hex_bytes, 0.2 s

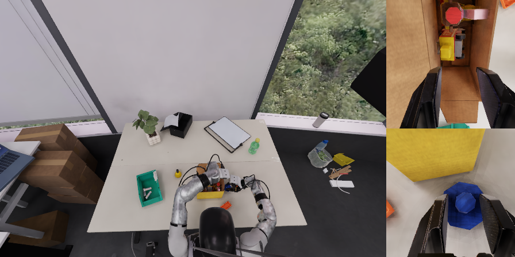R 208 1011 383, -69 71 10, 17 2 99, 30. L 92 880 363, 1 100 0, 5 0 -100, 34. Camera 1039, -1 76 65, 100 1 0

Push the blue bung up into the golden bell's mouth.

800800800800800800A4F8048087B9800800800959
